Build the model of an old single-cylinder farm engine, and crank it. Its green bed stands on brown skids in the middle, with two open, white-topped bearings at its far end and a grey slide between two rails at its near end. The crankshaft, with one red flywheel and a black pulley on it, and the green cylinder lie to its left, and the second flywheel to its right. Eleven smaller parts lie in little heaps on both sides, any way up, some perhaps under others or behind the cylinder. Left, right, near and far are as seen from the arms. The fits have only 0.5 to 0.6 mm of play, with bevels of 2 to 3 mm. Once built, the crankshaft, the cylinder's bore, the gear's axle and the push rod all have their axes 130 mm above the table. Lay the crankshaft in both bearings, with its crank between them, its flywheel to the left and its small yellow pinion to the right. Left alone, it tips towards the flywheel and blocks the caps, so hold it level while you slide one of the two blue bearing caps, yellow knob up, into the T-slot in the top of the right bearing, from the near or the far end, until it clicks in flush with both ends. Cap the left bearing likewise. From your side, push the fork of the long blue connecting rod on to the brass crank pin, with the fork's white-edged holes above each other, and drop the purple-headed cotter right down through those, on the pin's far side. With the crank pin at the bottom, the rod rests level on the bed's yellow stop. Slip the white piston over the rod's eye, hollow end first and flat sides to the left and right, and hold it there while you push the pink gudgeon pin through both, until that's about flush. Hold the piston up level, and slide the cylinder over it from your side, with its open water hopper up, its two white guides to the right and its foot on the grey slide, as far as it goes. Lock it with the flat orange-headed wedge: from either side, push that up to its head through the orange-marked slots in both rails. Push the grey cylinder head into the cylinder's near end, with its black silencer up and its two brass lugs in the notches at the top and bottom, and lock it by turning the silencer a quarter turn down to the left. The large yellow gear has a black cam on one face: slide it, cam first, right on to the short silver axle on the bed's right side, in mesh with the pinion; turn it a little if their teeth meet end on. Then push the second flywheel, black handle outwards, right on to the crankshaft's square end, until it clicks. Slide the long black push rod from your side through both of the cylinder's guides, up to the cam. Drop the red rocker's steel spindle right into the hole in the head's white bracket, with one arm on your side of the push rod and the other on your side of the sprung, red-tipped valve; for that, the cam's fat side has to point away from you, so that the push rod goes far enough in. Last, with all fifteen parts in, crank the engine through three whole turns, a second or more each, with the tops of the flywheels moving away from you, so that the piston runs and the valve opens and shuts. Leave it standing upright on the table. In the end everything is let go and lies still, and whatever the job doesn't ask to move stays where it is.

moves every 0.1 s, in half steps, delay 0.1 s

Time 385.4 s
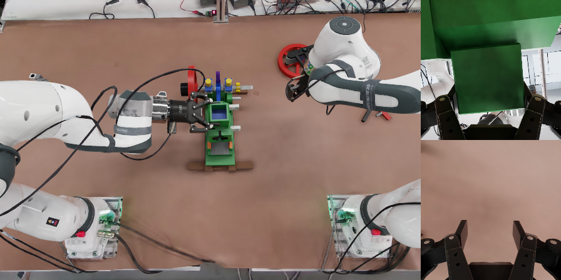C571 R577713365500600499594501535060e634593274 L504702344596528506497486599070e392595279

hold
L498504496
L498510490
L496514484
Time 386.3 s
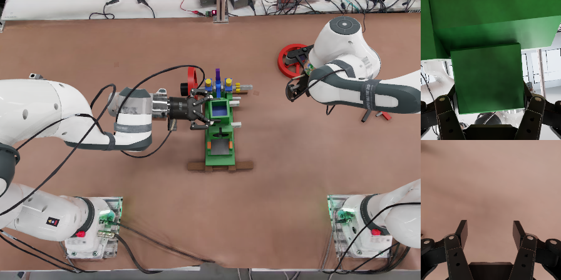C571 R577713365500600499594501535060e634593274 L505700347596527508496485599070e392595279

L497516480496502502517
L497516480496502502517
L497520478496502504513
L493542466492502508500
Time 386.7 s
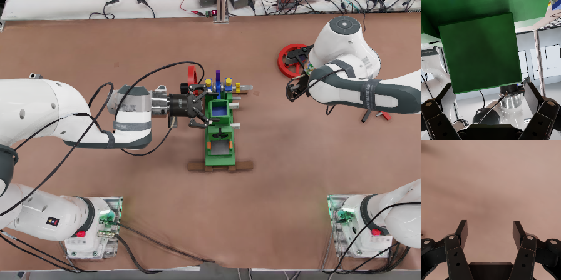C571 R577713365500600499594501535060e634593274 L505696349597524509496482598087e392595278

L493552462490502508500
L493554462490502508500
L493554460490502508500
L493554462490502508500
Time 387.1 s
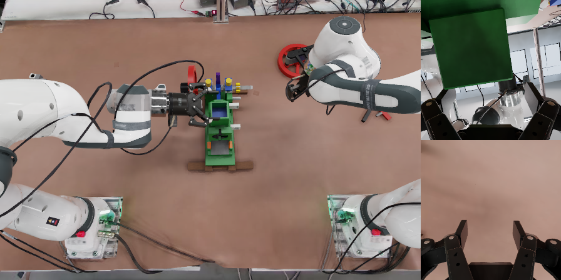C571 R577713365500600499594501535060e634593274 L505696349597524509496482598087e391595278

L493554462490502508500
L493554462490502508500
L493554462490502508500
L493554462490502508500
L495550464490502508500
L499538472492502506500
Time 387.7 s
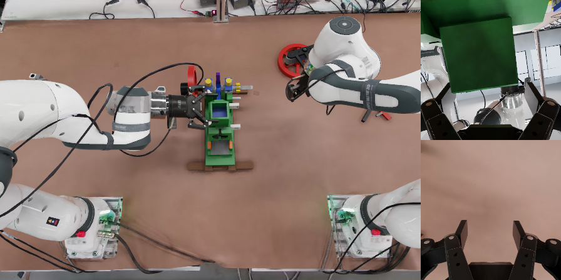C571 R577713365500600499594501535060e634593274 L504699346596526507497484599087e392595277

L504522486494500504500
L508512498
L508510500
L508510500
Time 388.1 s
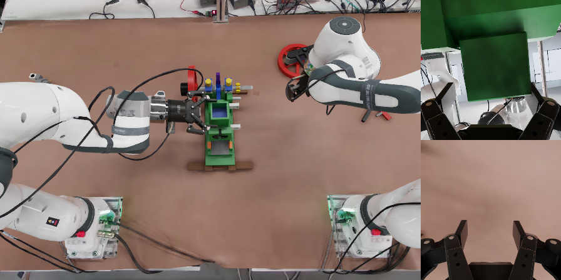C571 R577713365500600499594501535060e634593274 L503701344596527507497485599087e392595277

L508510500
L508510500
L508510500
L508508500
L508506502
L508504504
L508504506
